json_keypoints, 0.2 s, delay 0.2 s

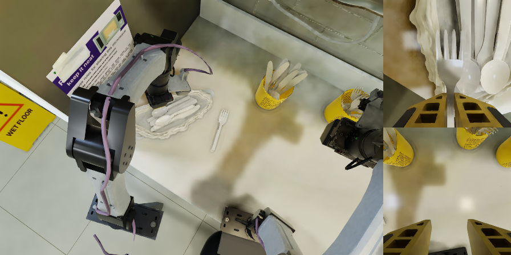R 219 -316 228, 31 -12 -94, -38 -93 -1, 38. L 340 139 54, -11 15 -98, -88 -47 3, 6. Camera 63 12 760, 28 1 -96, 9 -100 1
{"right": {"points": [182.1, -301.9, 341.2, 230.0, -288.7, 228.2, 207.9, -342.7, 227.6]}, "left": {"points": [353.8, 120.6, 171.6, 328.7, 132.4, 54.1, 352.1, 144.8, 53.4]}}

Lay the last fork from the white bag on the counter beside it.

{"right": {"points": [182.1, -301.8, 341.3, 230.2, -288.2, 228.3, 207.9, -343.0, 227.7]}, "left": {"points": [351.3, 125.2, 196.1, 334.6, 138.7, 77.6, 352.9, 148.2, 77.9]}}
